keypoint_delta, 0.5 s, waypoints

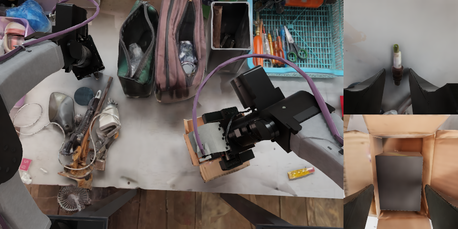R 112 590 48, -51 84 -19, -32 2 95, 74. L -253 675 271, -14 94 32, 92 0 39, 34. Camera 692, -2 98 19, 100 2 0

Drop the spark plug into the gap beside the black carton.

R500500500499500504502500496 L500500500484500493516500507
